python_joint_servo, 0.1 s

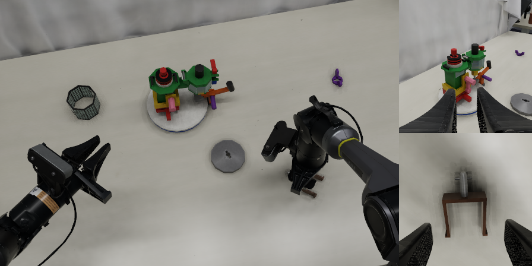R joints 7 106 -61 -8 58 -39, 295 -272 60, -8 -14 -99, 81 -58 1, 64. L joints 1 88 -27 54 -58 -26, 344 153 213, 72 -67 -17, -68 -73 0, 19. Camera -6 9 986, 42 -5 -91, -13 -99 0
right.servo_j([0.117, 1.843, -1.064, -0.146, 1.005, -0.681])
right.gripper.move(0.064)
left.servo_j([0.018, 1.542, -0.466, 0.937, -1.016, -0.462])
left.gripper.move(0.019)

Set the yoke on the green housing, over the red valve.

right.servo_j([0.110, 1.855, -1.038, -0.139, 0.978, -0.689])
right.gripper.move(0.065)
